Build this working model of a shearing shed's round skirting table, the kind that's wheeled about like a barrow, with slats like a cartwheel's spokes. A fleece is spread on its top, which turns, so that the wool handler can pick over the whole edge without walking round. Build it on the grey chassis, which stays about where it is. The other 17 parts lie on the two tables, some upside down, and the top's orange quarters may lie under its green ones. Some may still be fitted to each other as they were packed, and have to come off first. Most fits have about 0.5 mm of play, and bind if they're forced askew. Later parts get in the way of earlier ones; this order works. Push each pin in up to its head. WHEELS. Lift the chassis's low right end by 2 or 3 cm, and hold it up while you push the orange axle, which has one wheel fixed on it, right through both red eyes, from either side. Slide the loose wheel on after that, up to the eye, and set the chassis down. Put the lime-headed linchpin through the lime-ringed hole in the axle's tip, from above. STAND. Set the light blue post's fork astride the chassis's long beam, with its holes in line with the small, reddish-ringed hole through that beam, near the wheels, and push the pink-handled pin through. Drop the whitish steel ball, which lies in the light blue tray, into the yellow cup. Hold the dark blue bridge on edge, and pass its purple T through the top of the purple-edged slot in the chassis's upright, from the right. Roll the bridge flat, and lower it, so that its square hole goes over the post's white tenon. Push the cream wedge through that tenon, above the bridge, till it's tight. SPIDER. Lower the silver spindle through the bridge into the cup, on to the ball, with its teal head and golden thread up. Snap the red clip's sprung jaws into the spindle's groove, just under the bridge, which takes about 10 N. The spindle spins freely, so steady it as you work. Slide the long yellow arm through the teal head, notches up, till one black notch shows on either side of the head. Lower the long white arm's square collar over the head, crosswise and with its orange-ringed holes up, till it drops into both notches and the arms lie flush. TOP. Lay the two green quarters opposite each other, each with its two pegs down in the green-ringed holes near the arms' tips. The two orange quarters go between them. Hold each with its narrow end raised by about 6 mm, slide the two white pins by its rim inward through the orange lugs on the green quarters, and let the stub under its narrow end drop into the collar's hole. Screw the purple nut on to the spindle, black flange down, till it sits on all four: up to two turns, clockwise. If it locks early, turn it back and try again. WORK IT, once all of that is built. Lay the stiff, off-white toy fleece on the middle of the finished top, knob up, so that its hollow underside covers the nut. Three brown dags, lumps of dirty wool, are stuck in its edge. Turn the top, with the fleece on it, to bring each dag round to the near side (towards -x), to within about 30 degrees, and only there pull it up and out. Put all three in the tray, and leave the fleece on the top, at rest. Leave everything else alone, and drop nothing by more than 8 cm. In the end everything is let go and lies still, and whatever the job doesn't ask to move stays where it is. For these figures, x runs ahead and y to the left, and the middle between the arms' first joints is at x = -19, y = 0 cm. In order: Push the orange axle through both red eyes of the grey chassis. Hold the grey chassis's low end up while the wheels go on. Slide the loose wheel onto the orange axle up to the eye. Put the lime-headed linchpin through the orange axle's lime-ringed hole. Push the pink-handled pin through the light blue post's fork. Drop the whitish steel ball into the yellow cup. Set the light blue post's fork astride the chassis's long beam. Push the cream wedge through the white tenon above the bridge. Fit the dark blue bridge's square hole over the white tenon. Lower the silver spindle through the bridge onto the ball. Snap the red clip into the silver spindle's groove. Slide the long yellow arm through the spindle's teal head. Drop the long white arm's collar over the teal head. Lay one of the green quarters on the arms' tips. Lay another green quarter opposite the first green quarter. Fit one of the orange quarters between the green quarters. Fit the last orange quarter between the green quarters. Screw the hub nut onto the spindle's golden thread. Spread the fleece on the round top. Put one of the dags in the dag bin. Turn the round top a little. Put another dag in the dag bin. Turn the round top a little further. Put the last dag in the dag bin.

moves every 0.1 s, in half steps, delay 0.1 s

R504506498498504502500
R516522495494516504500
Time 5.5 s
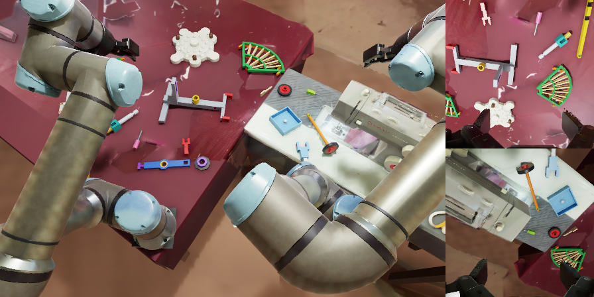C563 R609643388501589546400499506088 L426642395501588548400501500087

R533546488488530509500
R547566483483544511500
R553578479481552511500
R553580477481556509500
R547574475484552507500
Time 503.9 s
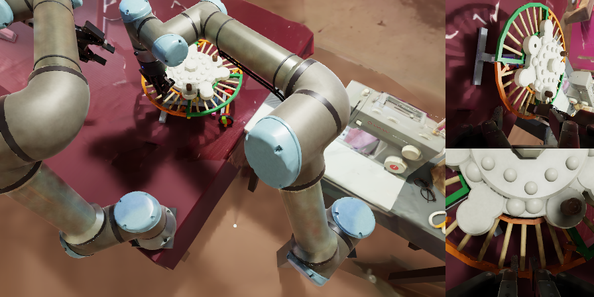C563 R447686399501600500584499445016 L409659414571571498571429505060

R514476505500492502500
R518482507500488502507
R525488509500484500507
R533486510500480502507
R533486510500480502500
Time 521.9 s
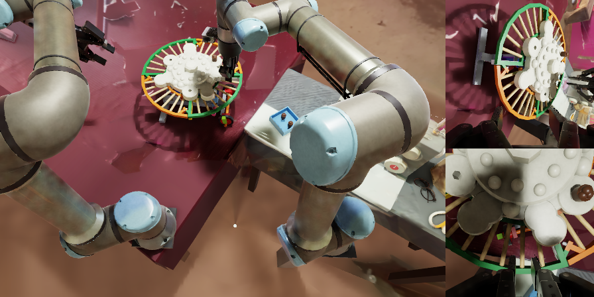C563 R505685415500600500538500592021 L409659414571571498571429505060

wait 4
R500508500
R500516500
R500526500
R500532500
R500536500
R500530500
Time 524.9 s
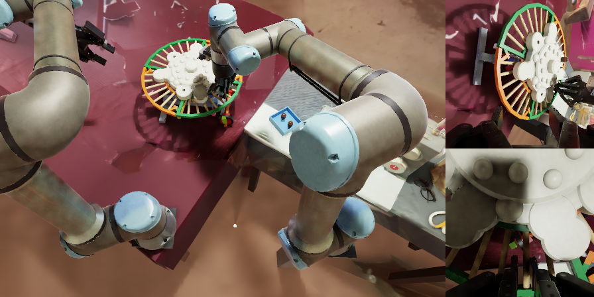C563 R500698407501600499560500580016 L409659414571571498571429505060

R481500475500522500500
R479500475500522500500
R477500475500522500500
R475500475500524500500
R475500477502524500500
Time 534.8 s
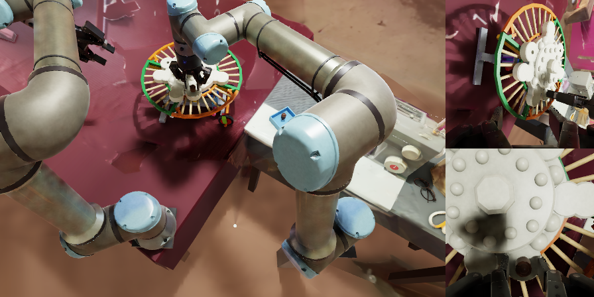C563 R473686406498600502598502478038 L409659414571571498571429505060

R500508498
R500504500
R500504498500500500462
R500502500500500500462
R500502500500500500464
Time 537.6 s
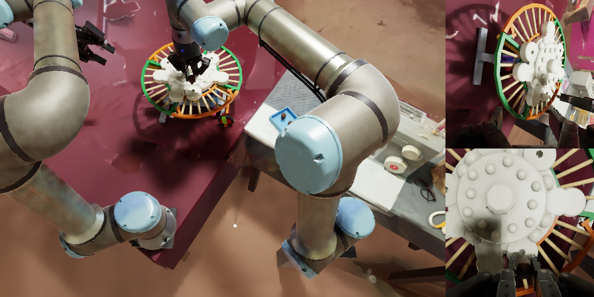C563 R473675405498600502598502478021 L409659414571571498571429505060

hold
R508498504500498500490
R529498512500492500490
R560498527502486500490
R590498537500480498490
R613498543500476498490
R627498543500472498490
R632500538500470498490
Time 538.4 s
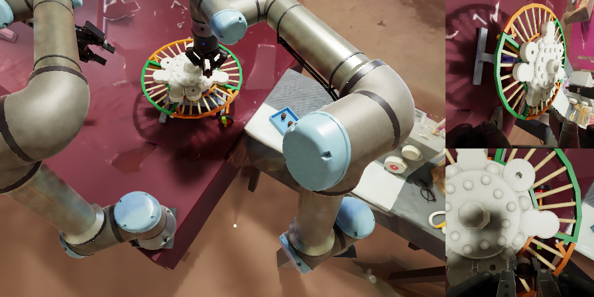C563 R490675412499600502600501491021 L409659414571571498571429505060

R630500532500470498490
R624502525500472498490
R607502516500474500490
R583502511500480500490
R552502505500488500490
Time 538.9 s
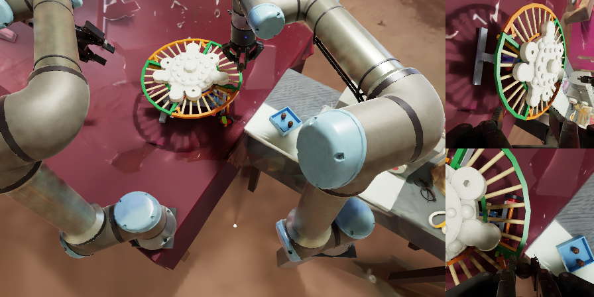C563 R516675418499600502599500513021 L409659414571571498571429505060

R524502503
R508500500
hold
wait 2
R508508502500498500490
R528532506500492500490
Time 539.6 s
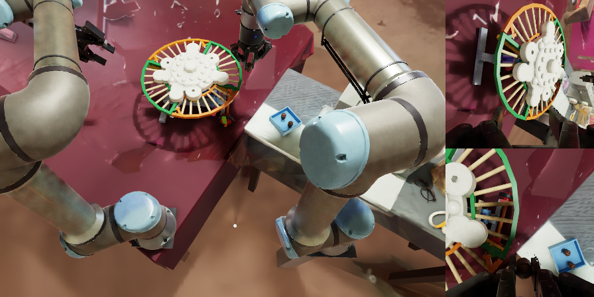C563 R521675419499600502599500517021 L409659414571571498571429505060

R557566509500486500490
R585600507500480498490
R604622498498476498490
R617634485498472498490
R620638471498470500490
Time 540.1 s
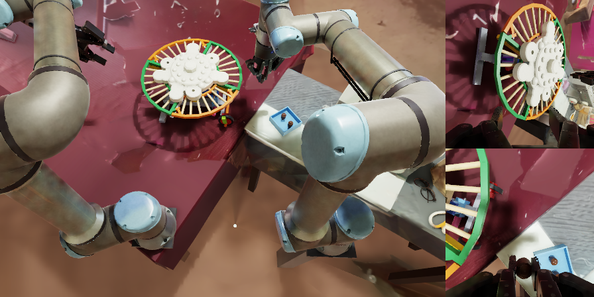C563 R537694419500600501595500530021 L409659414571571498571429505060

R616634457500470500490
R603622448500472500490
R587604445500474500490
R565578450500480500490
R540548466500488500490
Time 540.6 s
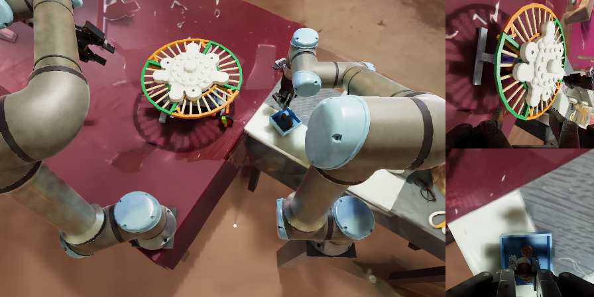C563 R560721409500600501586500550021 L409659414571571498571429505060

R517520485
R504506498
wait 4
R500506500
R500510500
R500522498
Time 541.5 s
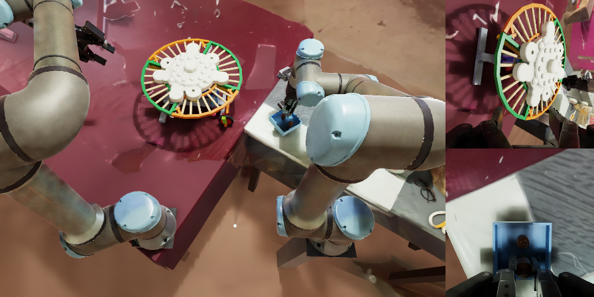C563 R564726406500600501585500553021 L409659414571571498571429505060

R500528498
R500528498
R502528498
R502530498
R502532498
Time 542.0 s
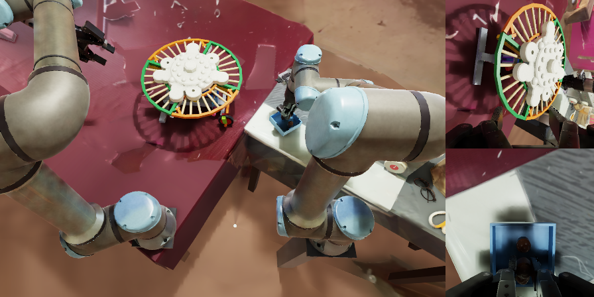C563 R564732406500600501585500553021 L409659414571571498571429505060

R500528498
R500528498
R500522498
R500516500
R500506500
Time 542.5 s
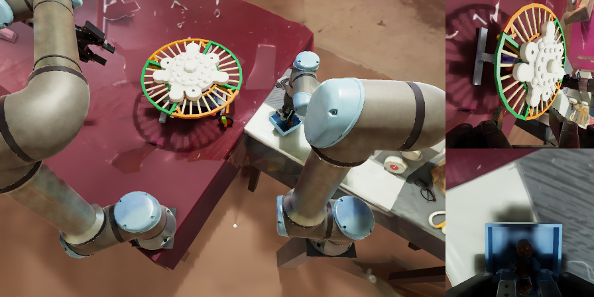C563 R564737406500600501585500553021 L409659414571571498571429505060

hold
R500500498498500500514
R500500498498500500510
R500500498498500500510
hold
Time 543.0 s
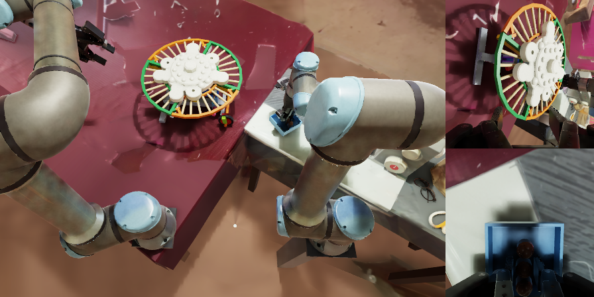C563 R564738406500600500585500553030 L409659414571571498571429505060

hold
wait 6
R500490500
R500480500
R500470502
R500466502
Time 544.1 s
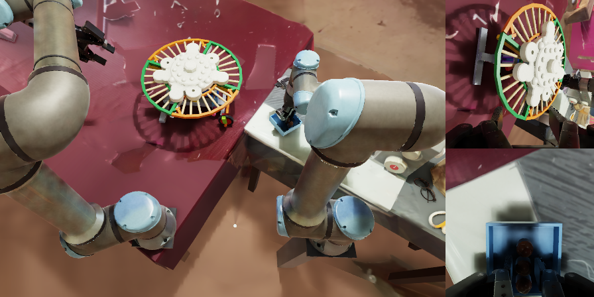C563 R564735406500600500585500553030 L409659414571571498571429505060

R500464502
R500464500
R500468500
R500468500502500500513
R500468500502500500513
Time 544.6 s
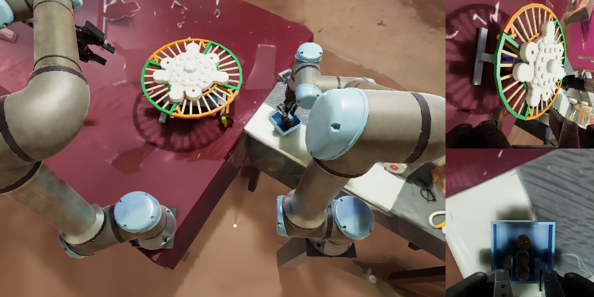C563 R564729406500600500585500553031 L409659414571571498571429505060

R500466500502500500512
R500466500
R500464502
R500464500
R500468500
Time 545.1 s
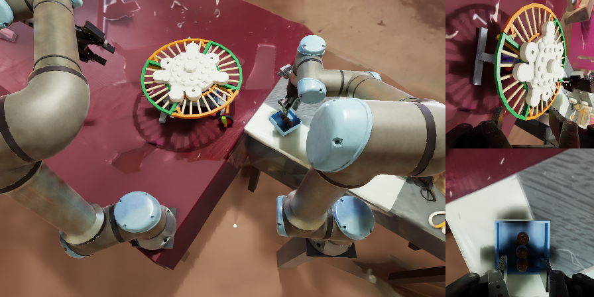C563 R564722406500600500585500553043 L409659414571571498571429505060

R500468500500500500512
R500468502500500500512
R500464502500500500511
R500466500
R500464500
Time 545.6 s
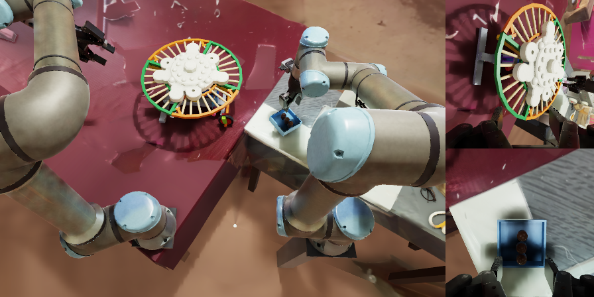C563 R564715406500600500585500553055 L409659414571571498571429505060

R500464500
R500464500
R500466500500500500505
R500466500500500500505
R500466500500500500505
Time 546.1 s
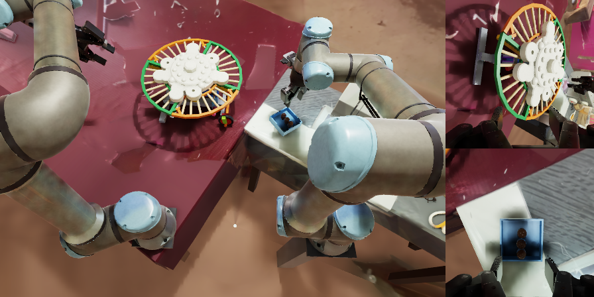C563 R564707406500600500585500553058 L409659414571571498571429505060

R500474500
R500486500
R500494500
hold
hold
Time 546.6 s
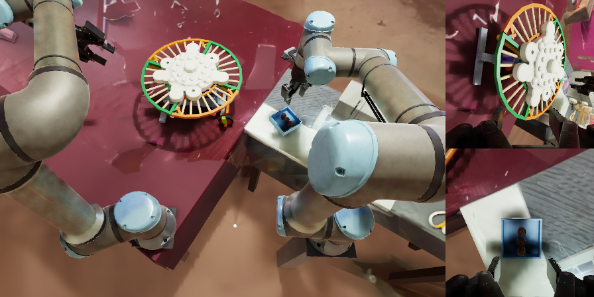C563 R564703406500600500585500553060 L409659414571571498571429505060

hold
hold
hold
hold
hold
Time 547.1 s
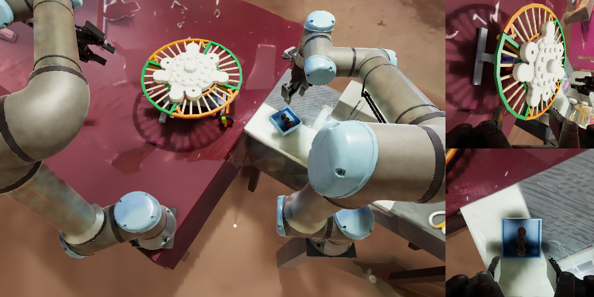C563 R564703406500600500585500553060 L409659414571571498571429505060

hold
hold
hold
hold
hold
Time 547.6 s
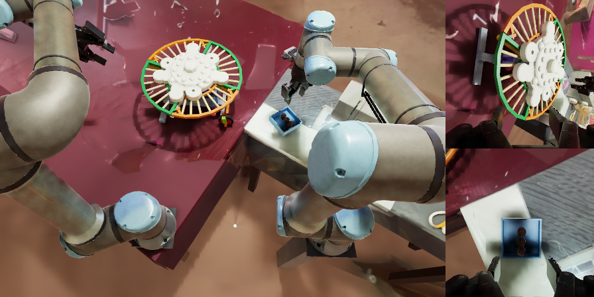C563 R564703406500600500585500553060 L409659414571571498571429505060

done
